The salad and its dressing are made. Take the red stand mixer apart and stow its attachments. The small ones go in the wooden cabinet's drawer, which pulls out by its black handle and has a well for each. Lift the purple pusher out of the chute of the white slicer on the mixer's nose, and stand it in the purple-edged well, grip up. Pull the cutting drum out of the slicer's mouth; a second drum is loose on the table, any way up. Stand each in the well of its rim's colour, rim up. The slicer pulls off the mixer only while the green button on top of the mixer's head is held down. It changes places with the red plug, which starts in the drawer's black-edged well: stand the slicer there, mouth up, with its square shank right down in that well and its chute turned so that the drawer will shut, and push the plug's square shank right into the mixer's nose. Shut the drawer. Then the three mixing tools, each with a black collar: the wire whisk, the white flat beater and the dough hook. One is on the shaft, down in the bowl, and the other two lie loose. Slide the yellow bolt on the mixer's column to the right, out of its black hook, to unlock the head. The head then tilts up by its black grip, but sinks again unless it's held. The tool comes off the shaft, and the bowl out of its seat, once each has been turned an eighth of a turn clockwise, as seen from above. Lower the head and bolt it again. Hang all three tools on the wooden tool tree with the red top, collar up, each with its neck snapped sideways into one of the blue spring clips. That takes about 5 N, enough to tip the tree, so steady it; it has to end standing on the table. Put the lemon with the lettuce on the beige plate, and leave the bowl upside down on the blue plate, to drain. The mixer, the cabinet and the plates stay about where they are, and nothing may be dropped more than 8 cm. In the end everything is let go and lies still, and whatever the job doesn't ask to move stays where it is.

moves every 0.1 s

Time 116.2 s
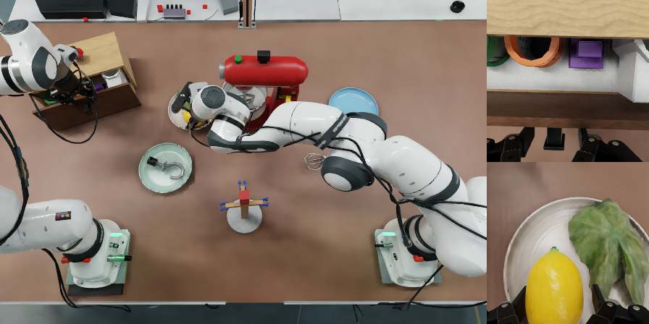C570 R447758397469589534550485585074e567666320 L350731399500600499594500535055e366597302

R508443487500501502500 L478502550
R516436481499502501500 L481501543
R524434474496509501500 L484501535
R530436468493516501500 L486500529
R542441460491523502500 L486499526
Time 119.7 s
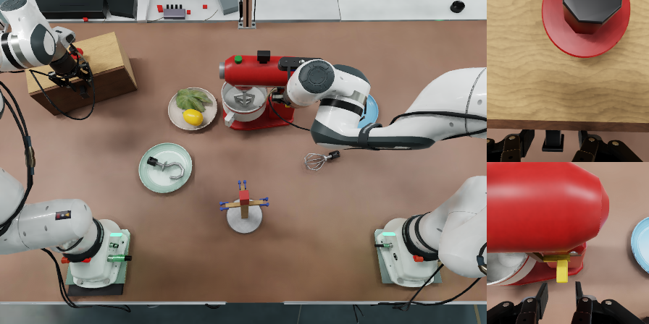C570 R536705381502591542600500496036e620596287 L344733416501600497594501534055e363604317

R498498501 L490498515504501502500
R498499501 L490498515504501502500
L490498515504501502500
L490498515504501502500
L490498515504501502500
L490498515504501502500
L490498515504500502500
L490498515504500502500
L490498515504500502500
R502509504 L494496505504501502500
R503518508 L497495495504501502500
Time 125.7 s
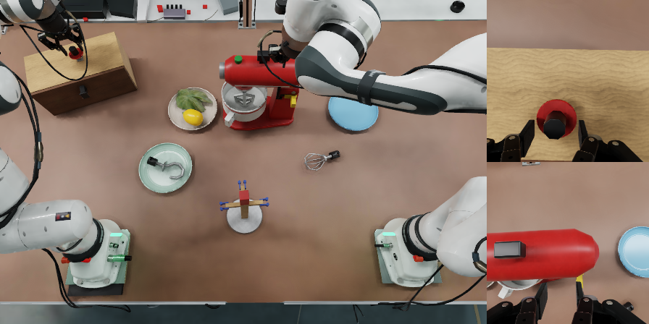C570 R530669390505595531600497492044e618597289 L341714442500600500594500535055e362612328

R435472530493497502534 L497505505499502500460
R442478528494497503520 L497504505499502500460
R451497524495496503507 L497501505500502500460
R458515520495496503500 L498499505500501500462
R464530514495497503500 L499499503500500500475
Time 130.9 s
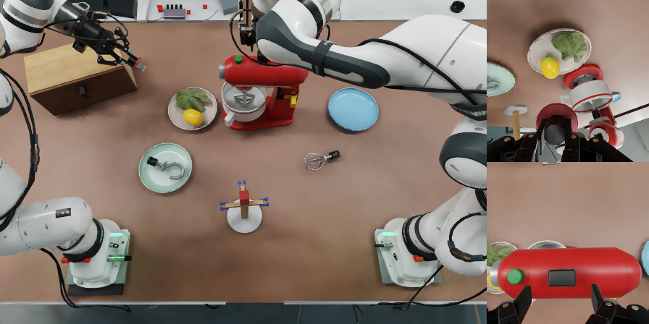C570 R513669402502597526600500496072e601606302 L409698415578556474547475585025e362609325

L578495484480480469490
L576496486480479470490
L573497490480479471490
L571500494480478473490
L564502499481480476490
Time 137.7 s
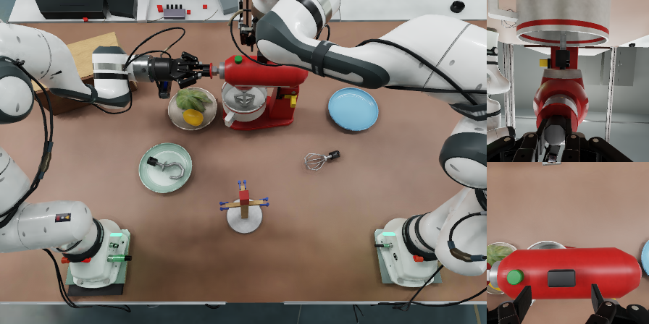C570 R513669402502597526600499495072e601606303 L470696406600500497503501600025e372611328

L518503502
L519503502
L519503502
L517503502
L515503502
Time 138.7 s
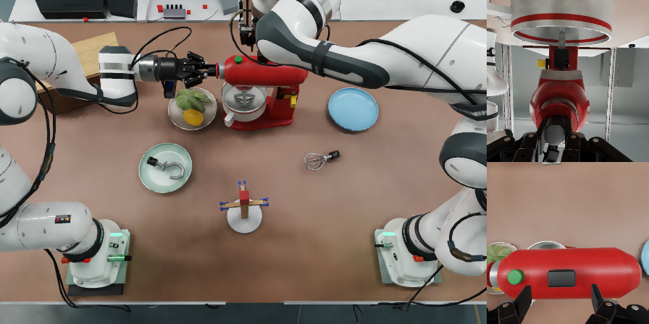C570 R513669402502597526600499495072e601606303 L475696406600501497503501600025e374611328

L523501500
L525501500
L527501500
L528501499
L527501500
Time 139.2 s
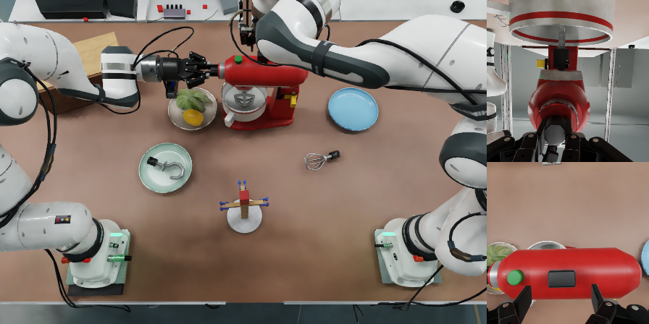C570 R513669402502597526600499495072e601606303 L476696406600502498502501600025e374611328

L524501499
L524501499
L524501499
L524500499
L524501499
L524500499
L524500499
R500512504 L517500500501501499490
R500525507 L511500500
R500531508 L506500500500500500490
R502534508 L501500499
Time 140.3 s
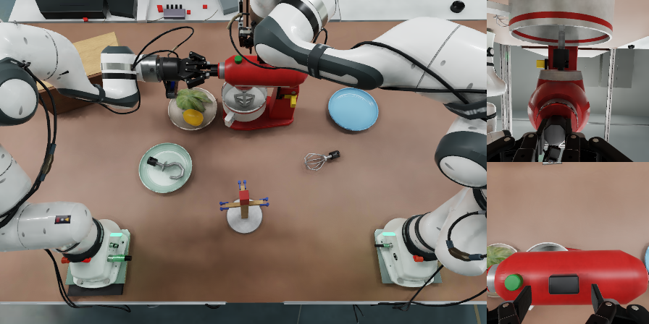C570 R512674404502597526600500496072e600607304 L476696406600502498502501600025e374611328

R504528505 L501500499500500500526
R505520504 L501500499500500500526
R506511501 L501500499500500500526
R506506500 L501500499500500500518
R506503499 L501500499500500500506
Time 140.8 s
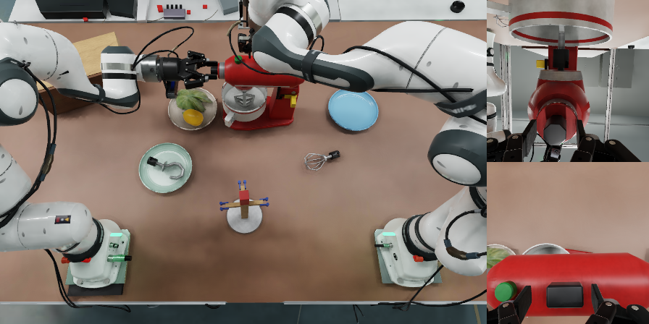C570 R512680405502597526600499496072e599608305 L476696406600502498502501600050e374611328

R506503499
R506503499 L484499500
R506503499 L468499500
R506502499499500501460 L454498500
R505501498499500501460 L447497497500501501500
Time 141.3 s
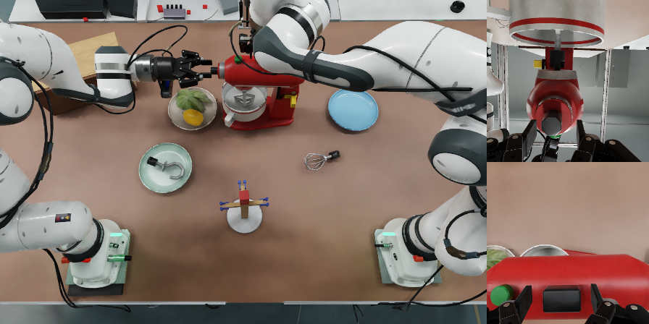C570 R513681406502597526600499495062e599608305 L470696408600502500500501600050e372610327

R503499496499499500460 L455494494501502505500
R502497495499499500460 L467490492501502509500
R501497494500499500460 L489477489502501517500
R501497494500499500460 L504467486502500524500
R501497495500499500460 L517453481504498532500
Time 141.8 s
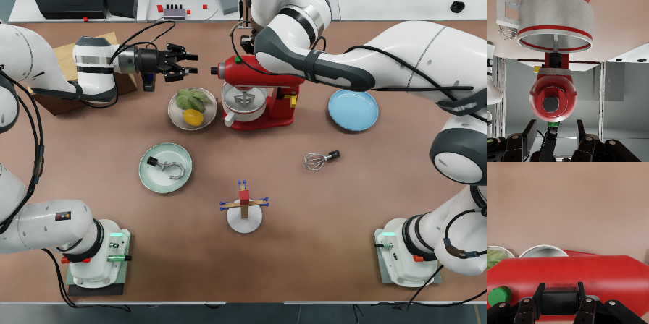C570 R513682406502596526600500495041e600608305 L461690409599517502497501600050e372604316

R501497495 L525442476505497536500
R509491495499499505490 L525438470506496535500
R516485495499499511490 L521440468507494533500
R524480494499499516490 L513452470508493528505
R533476494499499519490 L508463474508493524505
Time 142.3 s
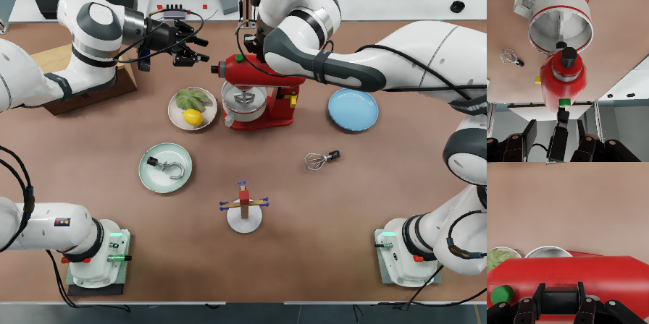C570 R515680406493596528600509496041e605604302 L472667400583554513491491599053e379594286

R539474494499500521490 L506478480508492518505
R542475494499500521490 L506488486507491513500
R544478494499500520490 L509502493505494509500
R546480494499500519490 L511511498503497506500
R548483494499500519490 L507511501501500504500
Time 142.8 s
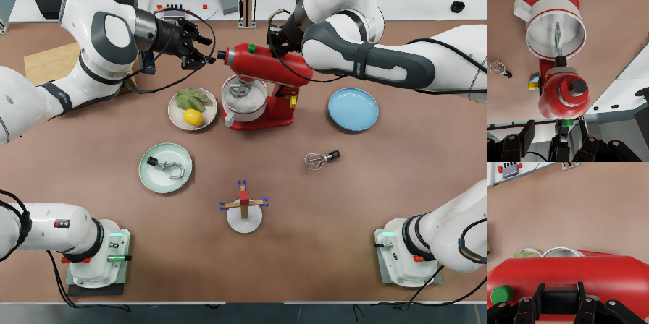C570 R524674406467590529594535496041e618597294 L476662395573563525482482597055e381594273

R550485494499499519490 L504508503
R552488494499499519490 L502504504
R553490494499499518490 L502503505
R554494494499499518490 L502503505
R554497494499499518490 L503503505
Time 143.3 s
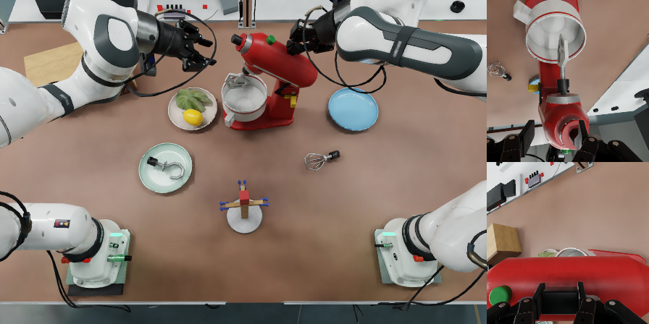C570 R534671405447580529583556496041e627594286 L476663395573564526482481597055e381594273

R550499494500499516490 L503502505
R545501494500499514490 L504501505
R533502495500499509490 L504498505
R523502495500499505490 L504497504
R521503497 L503497502
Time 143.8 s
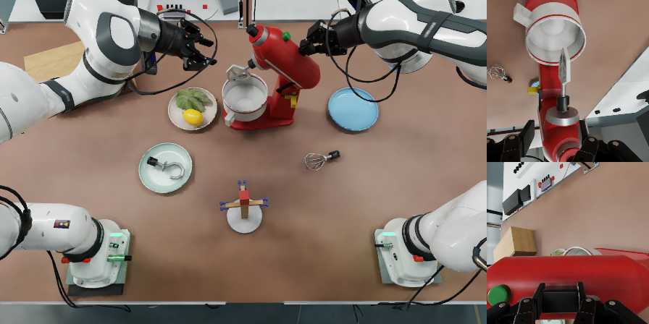C570 R543670404436571529573568496041e633594282 L477664396572565525484481597055e381594275

R521503497 L502498500
R521503497
R521503497
R521503497 L499500498
R521503497 L499500499
R521503497 L499500499
R521503497 L499500499
R521503497 L499500499
R521503497 L499500499
R521503497 L499500499
R521503497 L499500499
R521503497 L499500499
R521503497 L499500499
R521503497 L499500499
R521503497 L499500499
R521503497 L499500499
R521503497
R521503497 L499500499
R521503497 L499500499
R521503497 L499500499
R521503497
R521503497 L499500499
R521503497 L510508502
R521503497 L521516506501500502500
R521503497 L533525510
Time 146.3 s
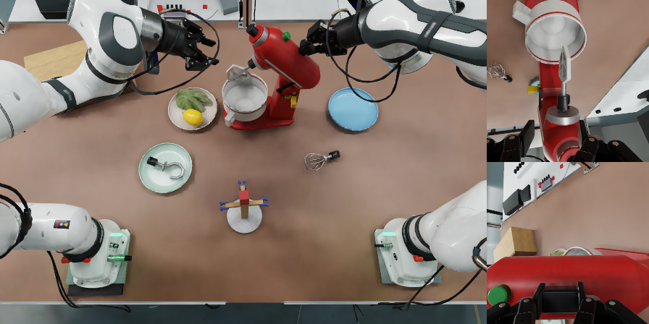C570 R543670404436571529573568496041e633594282 L479665396572565525484481597055e381594277

R521503497 L542532515500500502500
R521503497 L538526516
R521503497 L541525520500501500500
R521503497 L542524523500501500500
R521503497 L537519521
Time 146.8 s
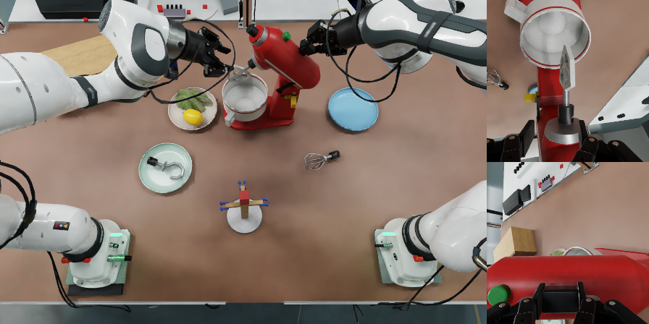C570 R543670404436571529573568496041e633594282 L489675398569568525485480597055e384595289

R521503497 L539521520
R521503497 L539522520500500499500
R521503497 L538523519
R521503497 L538524518
R521503497 L534522517
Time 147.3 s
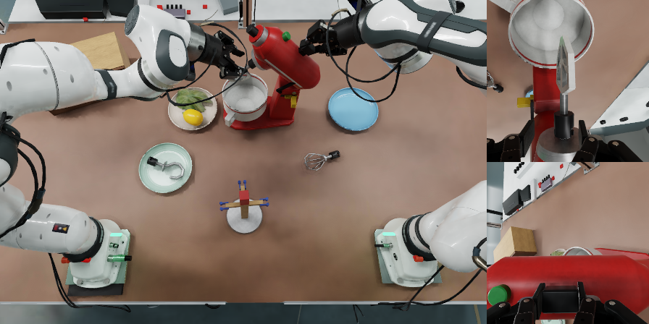C570 R543670404436571529573568496041e633594282 L499683402568569524486480597055e386598301

R521503497 L530519516
R521503497 L525515514
R521503497 L522512513
R521503497 L517508511
R521503497 L513505510
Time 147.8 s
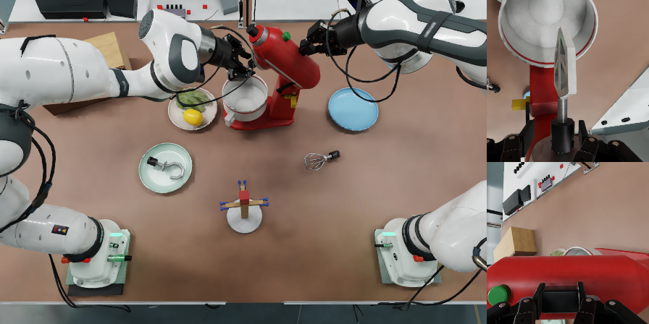C570 R543670404436571529573568496041e633594282 L505687403569568524486480597055e389601308

R521503497 L511504509
R521503497 L509503508
R521503497 L509503508
R521503497 L509504508
R521503497 L508504507501500499460
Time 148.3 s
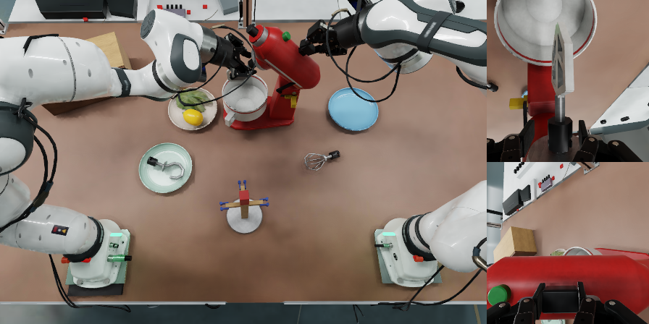C570 R543670404436571529573568496041e633594282 L506687405569568524486480597055e389602309

R521503497 L506504505500500499460
R521503497 L503502503500500500460
R521503497 L501500502500501500461
R520503497 L500500499500501500469
R520503497 L500500498500501500469
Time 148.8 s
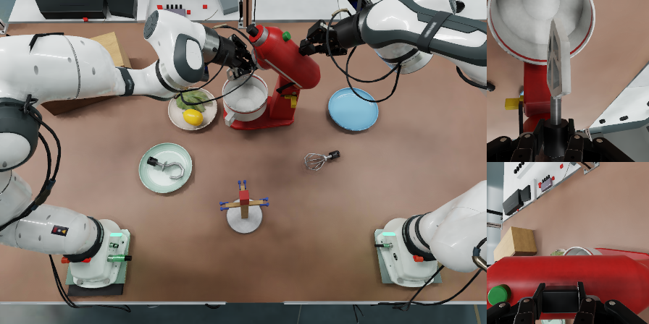C570 R543670404436571529573568496041e633594282 L507688406570568525485480597031e390603311

R520503497 L500500498500501500469
R520503497
R520503497
R520503497
R520503497
R520503497 L500500498495505500490
R520503497 L500500497490510501490
R520503497 L500500496486514501490
R520503497 L500500496484516500490
R520503497 L500500496483516500490
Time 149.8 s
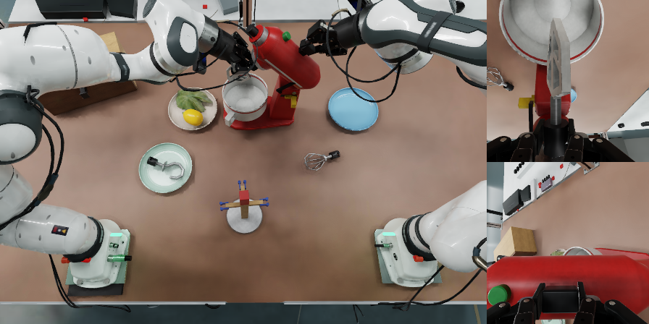C570 R543670404436571529573568496041e633594282 L507688405570571507498491600031e389605315

R520503497 L500500496483517500490
R520503497 L500500496483517500490
R520503497 L500500496483517500490
R520503497 L500500496483516500490
R520503497 L500499496482516500490
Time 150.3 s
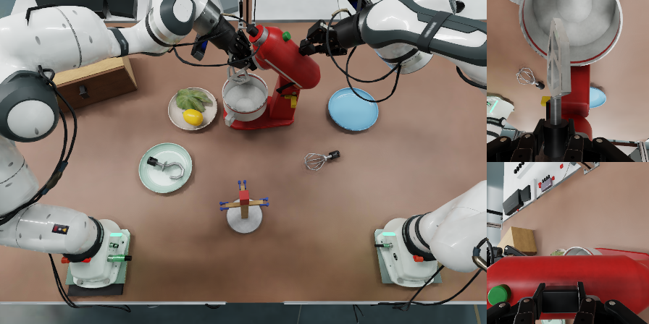C570 R543670404436571529573568496041e633594282 L507688405568570479518511598031e389613327

R520503497 L500499496483516500490
R520503497 L500499496483516500490
R520503497 L500500496484516500490
R520503497 L499499496484516500490
R520503497 L499499496485516500490
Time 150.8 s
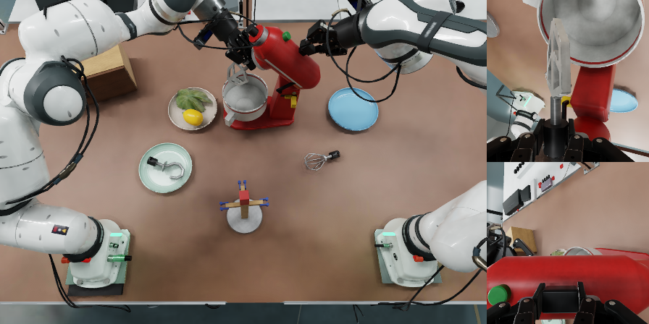C570 R543670404436571529573568496041e633594282 L506689404561565454534530589031e393627340

R520503497 L500498496486515500490
R520503497 L504494497490511498490
R520503497 L507492497494507498490
R520503497 L504495498499503498490
R520503497 L500499498502500498490
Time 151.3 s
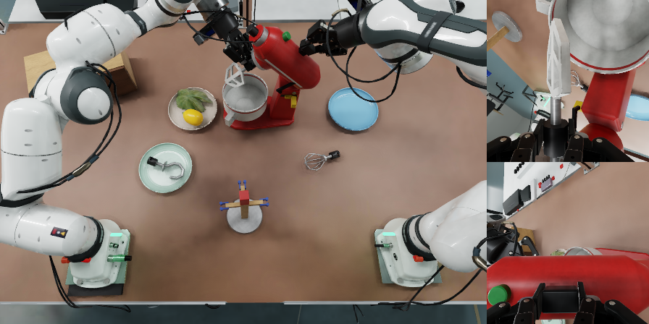C570 R543670404436571529573568496041e633594282 L505690404555559441543540581031e398642347

R520503497 L496504498503499498490
R520503497 L492508499504499498490
R520503497 L489511499504499498490
R520503497 L487513499503499498490
R520503497 L488512499503498498490
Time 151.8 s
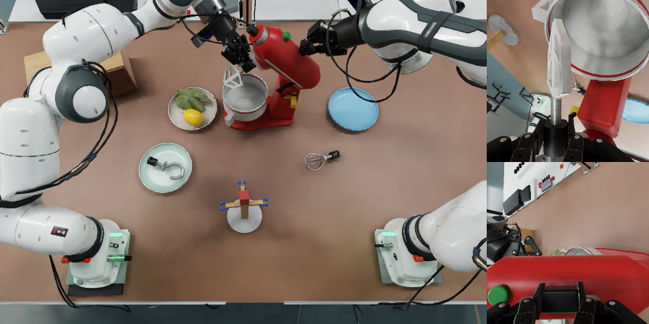C570 R543670404436571529573568496041e633594282 L503695405556560443541539582031e396641347

R520503497 L490505495502500498490
R520503497 L490494490502502497490
R520503497 L489488489502502497490
R520503497 L489486490502502497490
R520503497 L487487489502502497490
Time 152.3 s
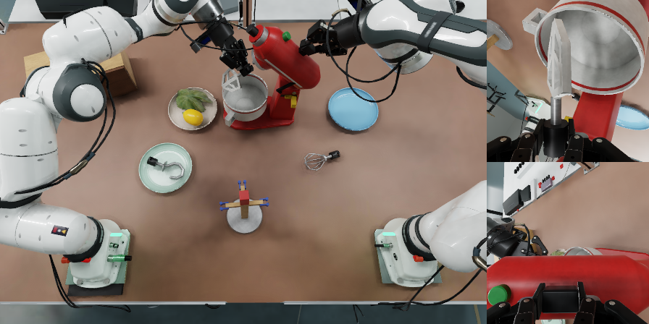C570 R543670404436571529573568496041e633594282 L501700406557561445539539583031e395640347

R520503497 L488487489501503497490
R520503497 L490485488501503497490
R520503497 L492483488501503497490
R520503497 L494482488501503497490
R520503497 L494481488501503497490
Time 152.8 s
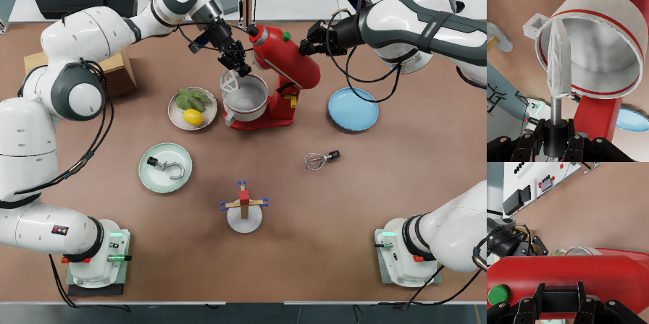C570 R543670404436571529573568496041e633594282 L499702407557561445539539583031e394640347

R520503497 L494481488501503497490
R520503497 L495483488501502497490
R520503497 L496486488
R520503497 L499492488
R520503497 L502498491
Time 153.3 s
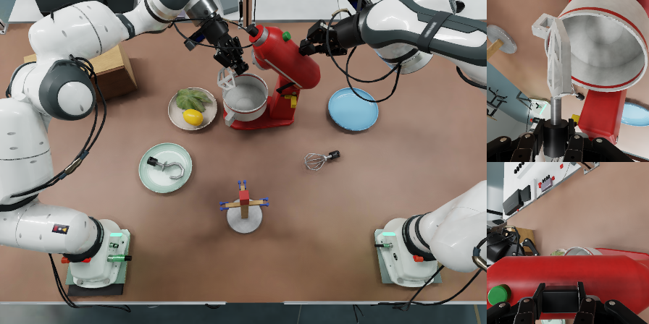C570 R543670404436571529573568496041e633594282 L497696404556562445542536583031e392634345

R520503497 L504502495
R520503497 L505503500
R520503497 L504502503
R520503497 L503500504
R520503497 L502500504
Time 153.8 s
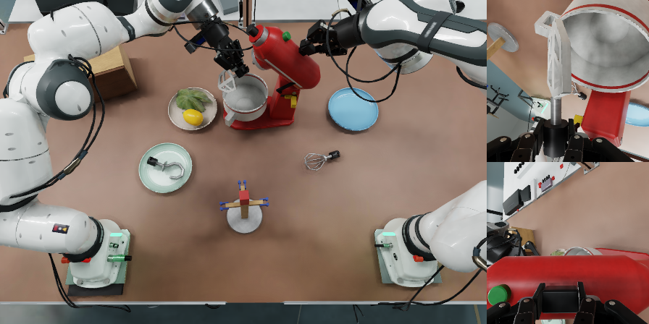C570 R543670404436571529573568496041e633594282 L497697403557560444542537583031e391633345

R520503497 L502500504
R520503497 L502500503
R520503497 L502500503
R520503497 L502500503
R520503497 L502500503
R520503497 L502500503
R520503497 L502500502
R520503497
R520503497
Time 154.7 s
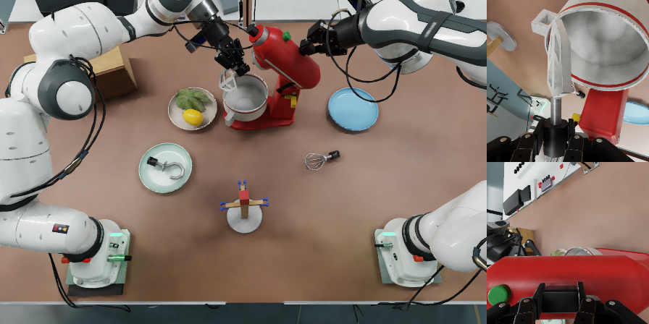C570 R543670404436571529573568496041e633594282 L498697404558560445542536583031e391634345

R520503497
R520503497
R520503497
R520503497 L499500498
R520503497 L491489506
R520503497 L483478513
R520503497 L477472517
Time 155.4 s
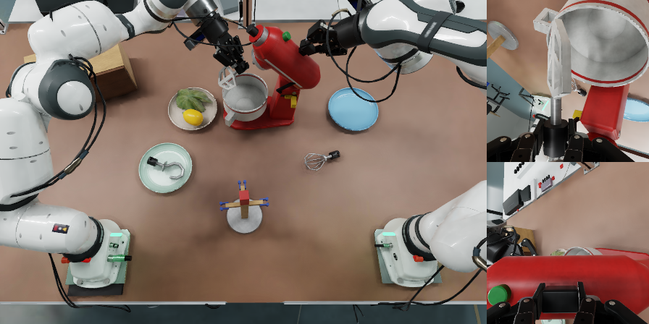C570 R543670404436571529573568496041e633594282 L497693405558559444543536583031e391635345

R520503497 L473471518499499503490
R520503497 L476480501498499505490
R520503497 L481490485497500506490
R520503497 L486500460497500503490
R520503497 L488505441497500501490
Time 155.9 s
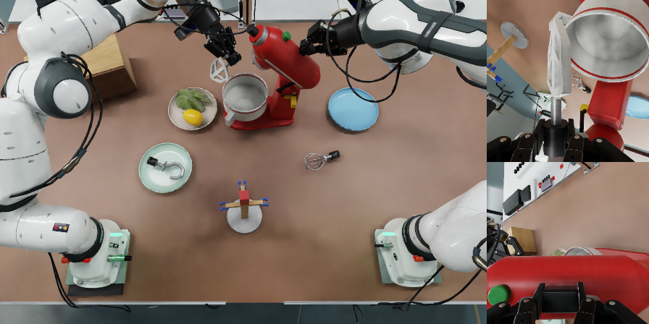C570 R543670404436571529573568496041e633594282 L491686406557558442544538582031e389634345

R520503497 L488509424498500496490
R520503497 L485515414499499493490
R520503497 L482522408500499490490
R520503497 L481528405501498488490
R520503497 L483533405501497486490
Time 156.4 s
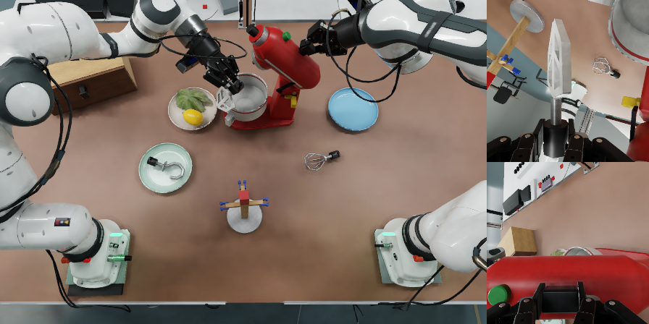C570 R543670404436571529573568496041e633594282 L494687376564543436554533577031e382615332

R520503497 L485536407501497484490
R520503497 L489540410502497481490
R520503497 L492541414502497478490
R506502497500499498490 L496542423502497476490
R491500497499500494490 L499541431502498475490
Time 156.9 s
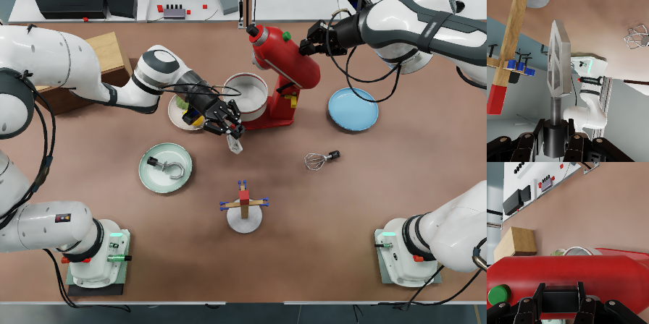C570 R543670404436571530573568496041e633594282 L495698345574519435563515576031e379609324

R480501498499500488490 L500535443501498477490
R468501498498500483490 L502530453500498478490
R463503501497499480490 L501524460499498485490
R462506505496499479490 L500520463499498491490
R462509507495499478490 L498517465500498497490
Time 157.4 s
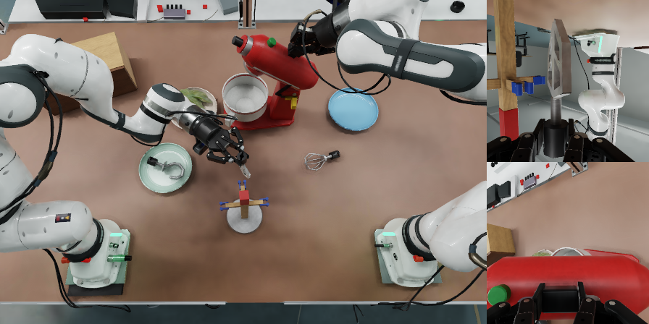C570 R534670402454583531587549496041e628594285 L498705328575499434566500575031e379614331

R462511507495499478490 L497515466
R463513507495499478490 L495514475502498502490
R464514506495500478490 L493513482502498503490
R467514504495500480490 L492513489502498504490
R471514502495500482490 L491513492502497504490
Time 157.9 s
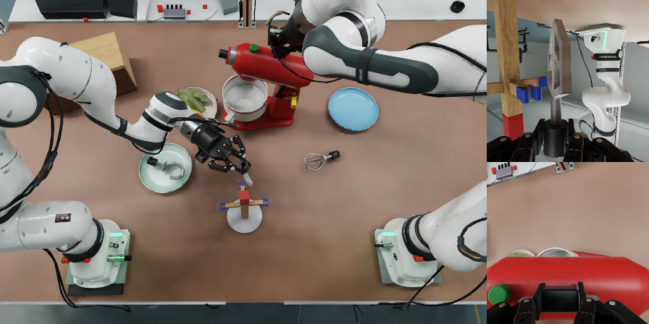C570 R524674405477592531597526496041e617598294 L499705322575497434566498575031e379615332

R474514500495500484490 L491513492502497504490
R476514498495500485490 L491513492502498504490
R477514497495501485490 L491510492502499504490
R478515497495501484490 L492506495501499503490
R479515497495501485490 L494501498
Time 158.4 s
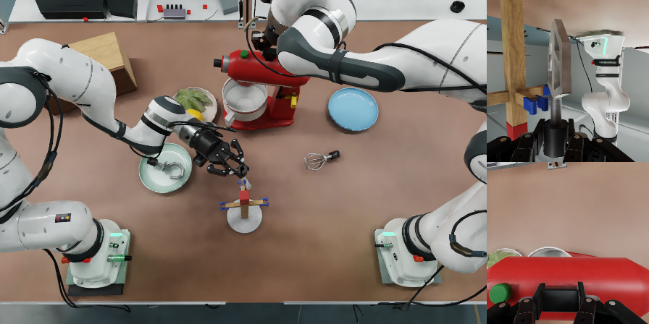C570 R518677406491595529599511496041e609602301 L498709320576499436564500576031e379614331

R480515497495502485490 L496499500
R485512497496502489522 L497499501
R489508496496502492522 L499499502
R493505496496502495522
R496501499497503497515
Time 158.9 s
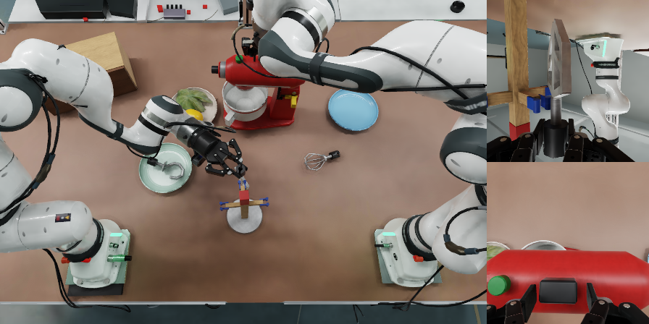C570 R514681403502597526600499497063e602606305 L497708320577501436564499577031e379612329

R495500505499503498500
R495501507
R493501508
R491501509
R492499508
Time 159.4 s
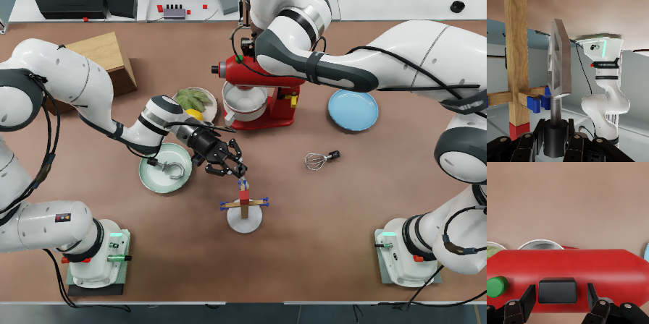C570 R514682404505597525600497495063e600607305 L496709320577501436564499577031e379612329

R494497506
R497496503
R499496500
R501498498
R501499498
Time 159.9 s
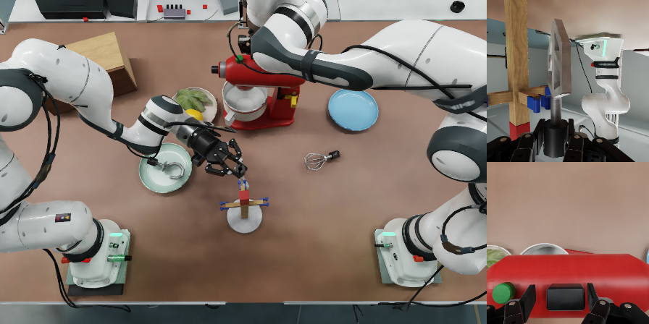C570 R513681406504597526600497494063e599609307 L496708320577501436564499577031e379612329

R502500497
R502500497
R502500497 L502499501
R502500497 L502499501
R502484493499499501500 L501499501
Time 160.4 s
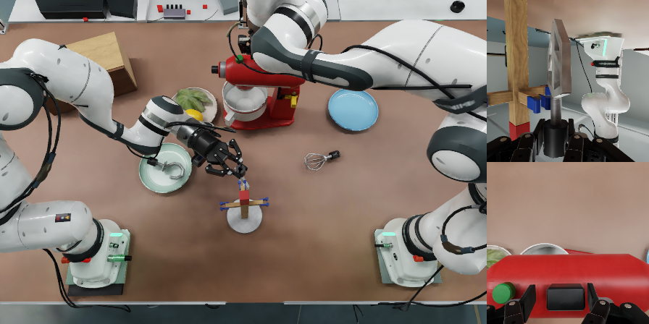C570 R513681406504597526600497494063e599609307 L497708320577500436564500577031e379613330

R503468489499499502500
R502455482500497502500
R501448477500495502500
R500459463500486502500
R499473453500478501500
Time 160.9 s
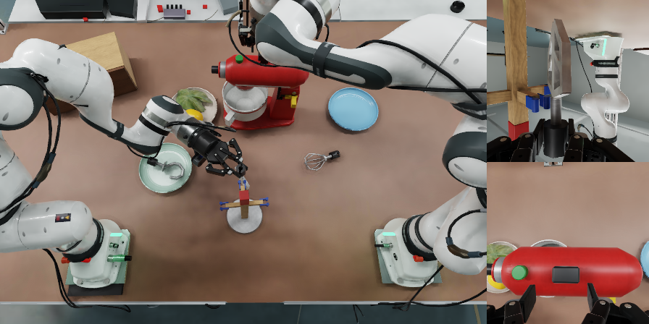C570 R512667399501596527600499499063e603605302 L497708321577500436564500577031e379613330

R500490437500470502500
R502503424501464502500
R504510416502461503493
R507512410503459504493
R509512408503459504493
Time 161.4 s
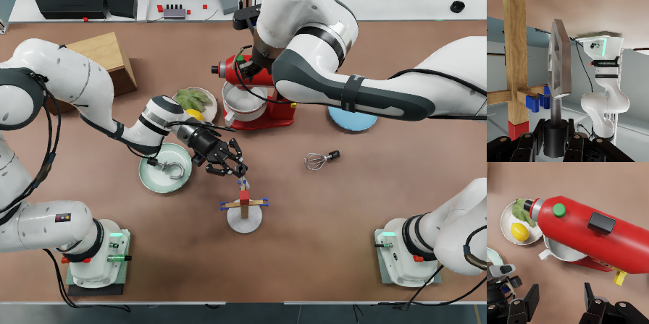C570 R508666377489596525593501537056e614597290 L497708321577500436564500577031e379613330

R511512409503458505500
R511511410504459505500
R510510412504459505500
R508508413505459506500
R507506413505459506500
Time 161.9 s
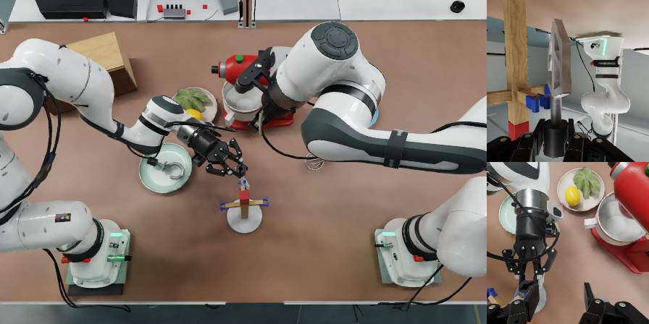C570 R507670340472595515559504581056e631594274 L497708320577500436564500577031e379613330

R506503415505459507500
R506502416505460507500
R505500422505462507500
R504500429505464507500
R502502442505469506500
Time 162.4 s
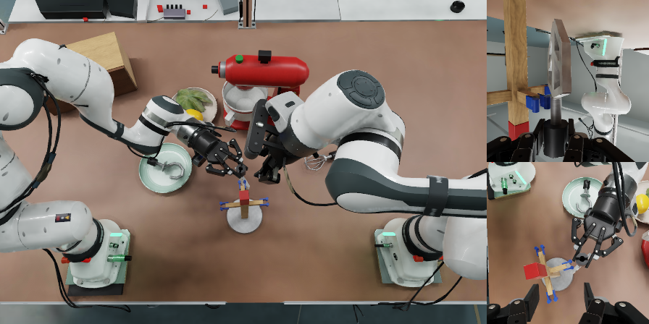C570 R506671312463593503519504598056e642594268 L497708320577500436564500577031e379613330

R500504452505473506500
R496513468504479505500
R492522480503485505500
R490527490502490504500
R488530497502494503500
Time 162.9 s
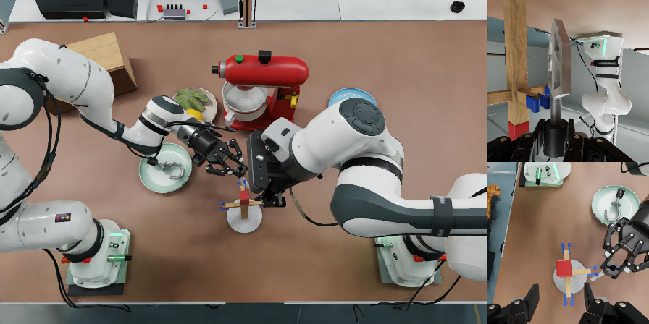C570 R505675298460591497495501600056e645594268 L497708320577500436564500577031e379613330

R489522500501496502500
R490514501501497502500
R492507500501497502500
R494503500501497502500
R494501500501497502500
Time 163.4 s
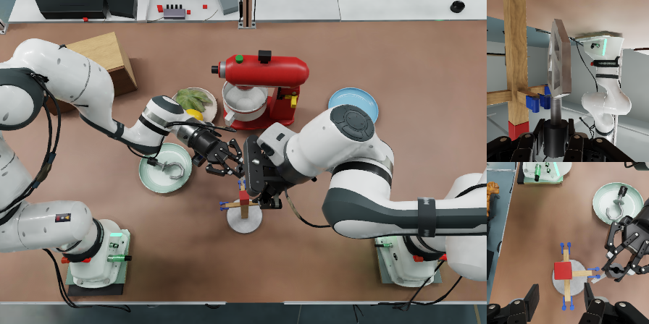C570 R503680298460592496494501600056e641594269 L497708320577500436564500577031e379613330

R494501500501497502500
R495501500501497502500
R496502500
R498502499
hold
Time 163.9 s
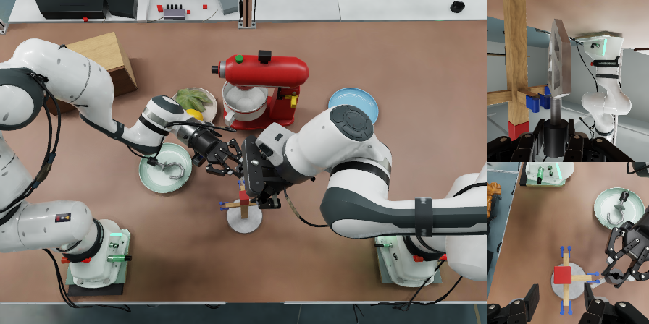C570 R502681298458591496491500600056e641594270 L497708320577500436564500577031e379613330

hold
hold
hold
R496510499 L500501496502500501490
R492520498 L500501492503500502490
R492520499 L500501492503500502490
